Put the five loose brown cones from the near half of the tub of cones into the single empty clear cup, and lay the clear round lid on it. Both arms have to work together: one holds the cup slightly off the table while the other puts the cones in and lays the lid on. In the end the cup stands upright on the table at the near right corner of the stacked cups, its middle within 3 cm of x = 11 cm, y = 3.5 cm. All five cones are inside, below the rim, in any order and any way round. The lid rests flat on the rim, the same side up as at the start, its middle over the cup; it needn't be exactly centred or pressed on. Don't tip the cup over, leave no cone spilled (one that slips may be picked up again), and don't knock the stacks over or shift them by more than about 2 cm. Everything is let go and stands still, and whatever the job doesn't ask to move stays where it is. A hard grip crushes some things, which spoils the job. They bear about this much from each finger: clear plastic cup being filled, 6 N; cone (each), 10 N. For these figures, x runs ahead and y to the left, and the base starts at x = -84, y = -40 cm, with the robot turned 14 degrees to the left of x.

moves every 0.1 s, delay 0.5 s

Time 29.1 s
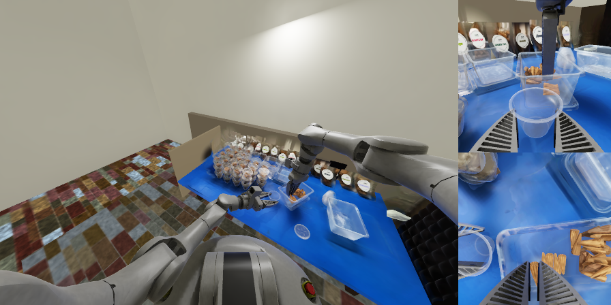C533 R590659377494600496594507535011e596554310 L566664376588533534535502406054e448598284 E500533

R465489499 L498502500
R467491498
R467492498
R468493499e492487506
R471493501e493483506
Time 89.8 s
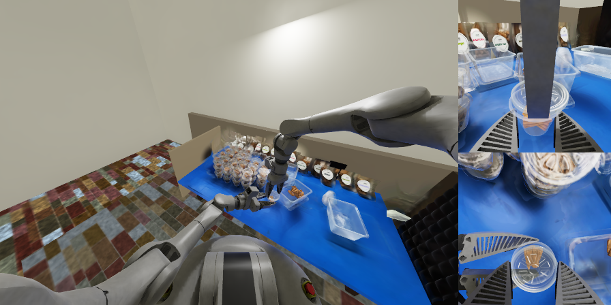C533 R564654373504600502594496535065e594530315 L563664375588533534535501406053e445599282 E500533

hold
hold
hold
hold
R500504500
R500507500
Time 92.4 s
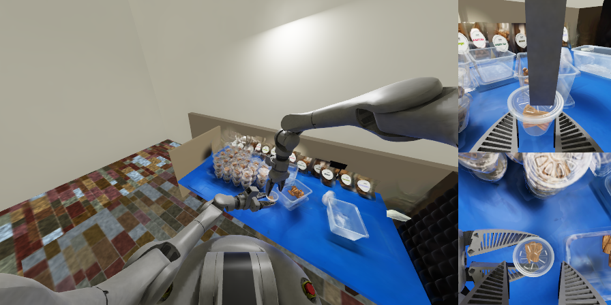C533 R565646371504600501593496536075e597525314 L563664375588533534535501406053e445599282 E500533

R502498501
R502498501
R501498501
R501498501
hold
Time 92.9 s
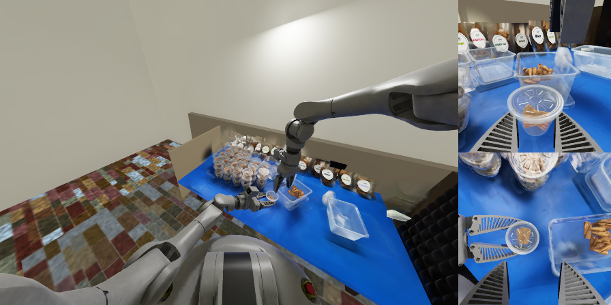C533 R571637368503600501593497535075e603518309 L563664375588533534535501406053e445599282 E500533

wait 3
L496500504500497501500
L492500508500494501500
L486503510499490501500
L483505510499488502500
L483505509498488502500
L484505509498488501500
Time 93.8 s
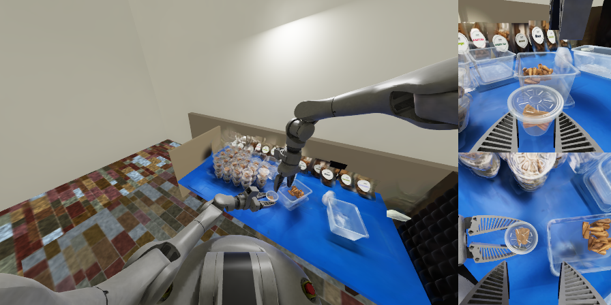C533 R572636369503600502593496535075e603518309 L563663376588533535537501407053e445600280 E500533

L484504510499488501500
L486504509499488502500
L487505509499491501500
L488505508499495500500
L490510508
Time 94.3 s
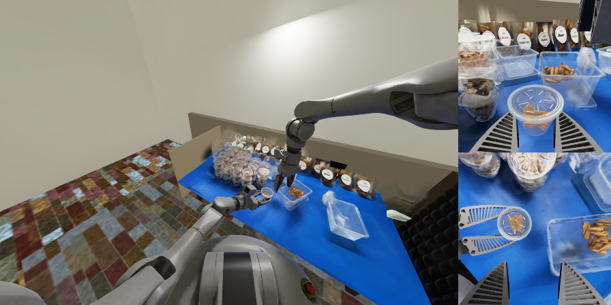C533 R572636369503600502594496535075e603518309 L556663382580535549552501415053e444603273 E500533

L493513506
L496511504
L499508503
L501504502
L501499502
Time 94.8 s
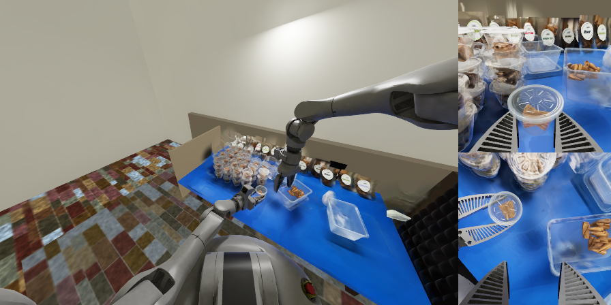C533 R572636369503600502594496535075e603518309 L549666387571537560565501424053e444605268 E500533

L501498501500500500520
L501498501500500500520
L500499501500500500513
hold
hold
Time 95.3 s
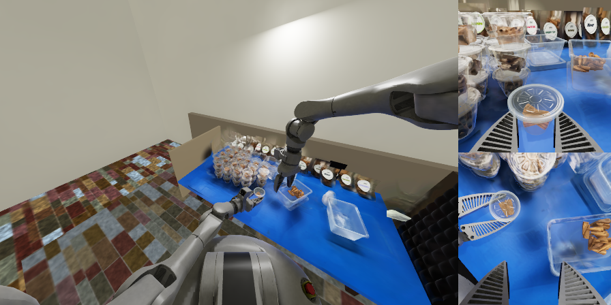C533 R572636369503600502594496535075e603518309 L547670388570537560565501424053e445605270 E500533

hold
hold
L494497494
L488493489
L482494483
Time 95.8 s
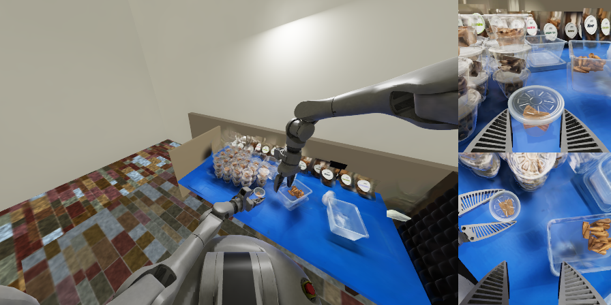C533 R572636369503600502594496535075e603518309 L547670388571537560565501424071e444605269 E500533

L481494481
L477489478
L474484475
L475485475
L479488477
L488495486
L495501493
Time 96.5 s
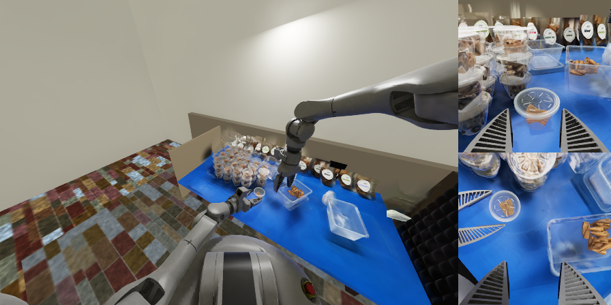C533 R572636369503600502594496535075e603518309 L541664383571537561565502424071e439607261 E500533

L499503497
L499502498
L499502498
L499502499
L499502499
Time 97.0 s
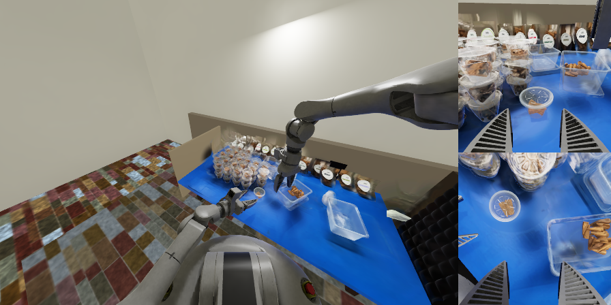C533 R572636369503600502594496535075e603518309 L532657375570537561565501424071e431607250 E500533

hold
hold
hold
hold
hold
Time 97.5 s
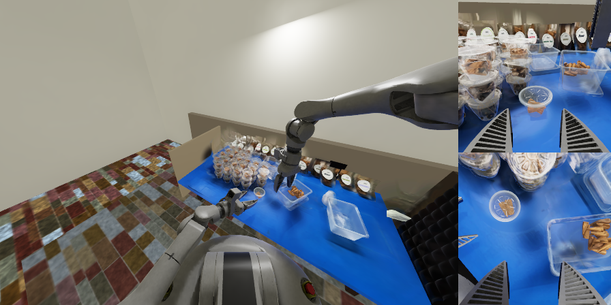C533 R572636369503600502594496535075e603518309 L532657375571537560565501424071e431607250 E500533

hold
hold
hold
hold
hold
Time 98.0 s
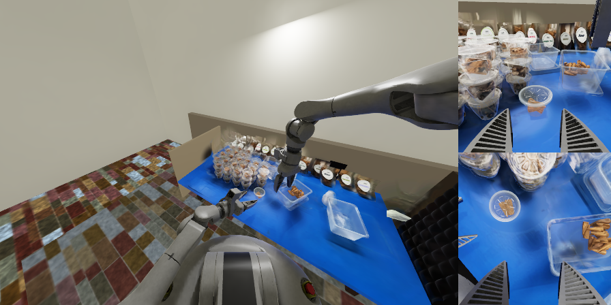C533 R572636369503600502594496535075e603518309 L532657374570537560565501424071e431607250 E500533

hold
hold
hold
hold
hold
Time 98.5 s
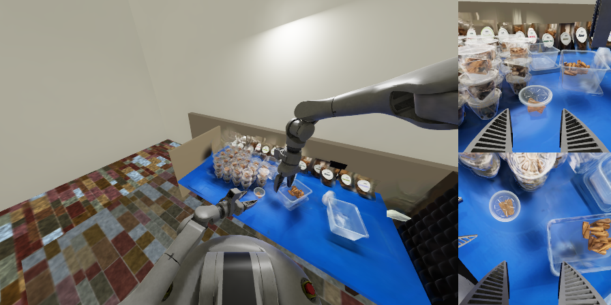C533 R572636369503600502594496535075e603518309 L532657374570537560565501424071e431607250 E500533

done
